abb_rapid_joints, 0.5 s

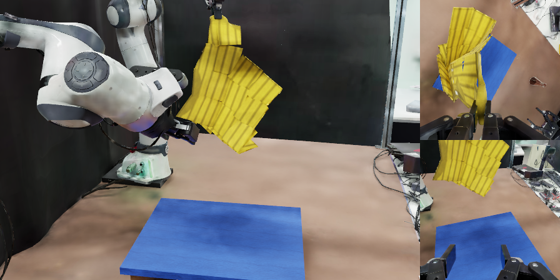R joints 49 -44 -21 -151 44 141 -79, 364 -228 453, 16 82 -55, 98 -19 -1, 62. L joints -8 -21 -23 -86 -19 88 -71, 348 178 688, 20 -35 -91, 55 -73 40, 12. Camera 668 -1144 765, -24 92 -31, 97 25 0
T_ROB_R: MoveAbsJ [48.7,-44.3,-21.4,-151.4,44.3,140.9,-79.3], vmax, fine, tool0;
T_ROB_R: g_MoveTo 61.7;
T_ROB_L: MoveAbsJ [-7.9,-20.9,-23.3,-85.7,-19.2,88.4,-71.0], vmax, fine, tool0;
T_ROB_L: g_MoveTo 11.7;

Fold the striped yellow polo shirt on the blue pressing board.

T_ROB_R: g_MoveTo 61.6;
T_ROB_L: MoveAbsJ [-7.0,-20.7,-23.9,-83.7,-21.6,85.8,-70.3], vmax, fine, tool0;
T_ROB_L: g_MoveTo 0.2;
